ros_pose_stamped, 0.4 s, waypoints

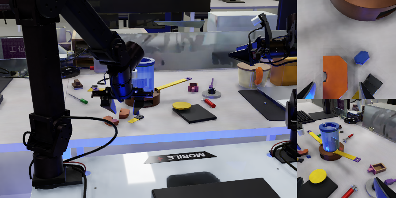R 279 -242 189, 61 77 -19, 78 -62 0, 86. L 281 98 23, 48 -14 -87, -26 -96 1, 51. Camera -726 238 437, 92 -19 -35, -20 -98 1
right_pose: {position: {x: 0.2790, y: -0.2416, z: 0.1887}, orientation: {x: -0.696, y: -0.336, z: -0.572, w: 0.275}}
right_gripper: {position: 0.0865}
left_pose: {position: {x: 0.2805, y: 0.0985, z: 0.0228}, orientation: {x: 0.958, y: -0.127, z: 0.255, w: 0.040}}
left_gripper: {position: 0.0514}

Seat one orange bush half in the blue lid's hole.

right_pose: {position: {x: 0.2789, y: -0.2412, z: 0.1882}, orientation: {x: -0.695, y: -0.336, z: -0.573, w: 0.275}}
right_gripper: {position: 0.0876}
left_pose: {position: {x: 0.2802, y: 0.0983, z: 0.0225}, orientation: {x: 0.957, y: -0.132, z: 0.255, w: 0.038}}
left_gripper: {position: 0.0000}
